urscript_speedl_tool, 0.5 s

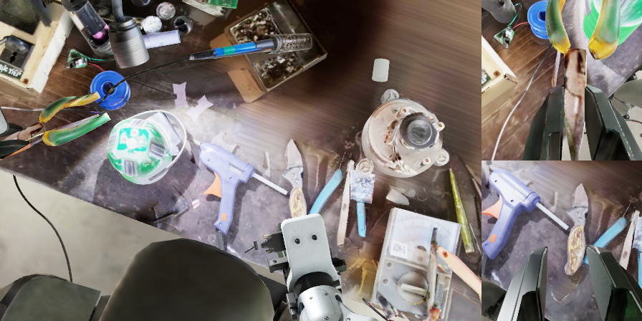R 72 928 52, -15 69 70, 98 1 20, 29. L -290 899 167, 59 76 25, 43 -3 -90, 14. Camera 1017, 0 99 15, 100 0 0

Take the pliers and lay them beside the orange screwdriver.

speedl(in_tool([-0.014, 0.007, 0.013, -0.12, -0.01, 0.11]), a=5) # right
rq_move(168) # right
speedl(in_tool([-0.048, 0.003, 0.032, 0.08, -0.03, -0.05]), a=5) # left
rq_move(255) # left
